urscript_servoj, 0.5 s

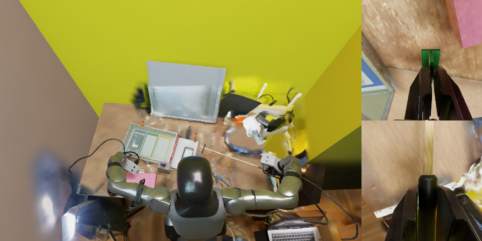R joints 29 -98 -7 19 37 -12 65, 160 -373 111, 10 23 -97, 90 -44 -1, 18. L joints -68 86 -94 31 14 -31 -37, 237 365 24, 8 14 -99, -87 49 0, 3. Camera -143 41 1156, 50 1 -87, -3 -100 -2
servoj([0.5016, -1.7066, -0.1160, 0.3381, 0.6515, -0.2049, 1.1324]) # right
rq_move(199) # right
servoj([-1.1834, 1.4992, -1.6395, 0.5379, 0.2461, -0.5334, -0.6531]) # left
rq_move(244) # left

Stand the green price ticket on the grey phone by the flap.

rq_move(255) # right
servoj([-1.3716, 1.6762, -1.5554, 0.0381, 0.1142, -0.1922, -1.0258]) # left
rq_move(255) # left
